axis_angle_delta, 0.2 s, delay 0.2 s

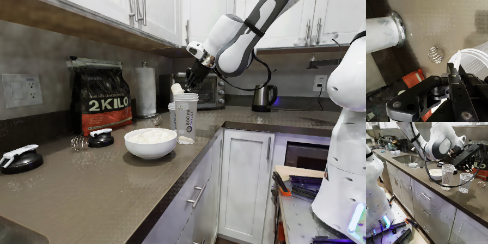R 528 -263 188, 60 -35 -72, -55 47 -69, 4. Camera 228 535 245, 36 -90 -23, -93 -37 0

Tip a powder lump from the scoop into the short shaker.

position: 2.9 7.1 4.6; rotation: 0.52 0.84 -0.15 14.6; gripper: 0.0
